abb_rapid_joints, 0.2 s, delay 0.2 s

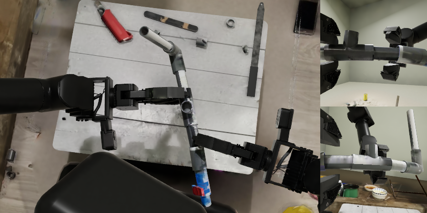R joints -3 -40 28 -85 -73 53 55, 262 -69 310, 5 100 -5, 12 -6 -99, 54. L joints -46 36 -106 -70 -50 -9 58, 352 -18 309, 28 -95 12, 6 -11 -99, 31. Camera 148 -17 1330, 16 4 -99, 27 -96 0
T_ROB_R: MoveAbsJ [-3.2,-40.0,27.6,-84.6,-73.2,52.7,54.7], vmax, fine, tool0;
T_ROB_R: g_MoveTo 54.2;
T_ROB_L: MoveAbsJ [-46.5,35.9,-106.1,-69.7,-49.6,-9.4,58.4], vmax, fine, tool0;
T_ROB_L: g_MoveTo 31.4;

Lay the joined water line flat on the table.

T_ROB_R: MoveAbsJ [-1.9,-43.3,26.7,-84.7,-72.4,51.2,57.6], vmax, fine, tool0;
T_ROB_R: g_MoveTo 55.0;
T_ROB_L: MoveAbsJ [-46.5,35.9,-106.1,-69.8,-49.6,-9.4,58.4], vmax, fine, tool0;
T_ROB_L: g_MoveTo 0.0;
